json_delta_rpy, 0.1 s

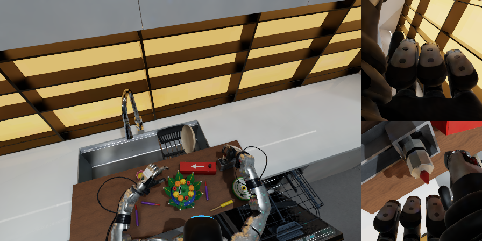R 430 -161 132, -5 59 -80, -99 6 11, 36, tips 11 -82 146, 9 -130 144, 12 -90 92, 28 -90 92, 44 -95 87. L 301 144 193, 24 -80 -54, 65 -29 71, 43, tips -10 85 138, -11 142 136, 0 97 84, 14 99 85, 28 102 82. Camera -56 61 1038, 63 1 -78, 1 -100 -1

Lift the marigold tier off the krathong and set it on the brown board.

{"right": {"grip": 0.45}, "left": {"position": {"x": -2.6, "y": -6.3, "z": -1.5}, "rotation": {"roll": 3.4, "pitch": -1.0, "yaw": -2.1}, "grip": 0.45}}
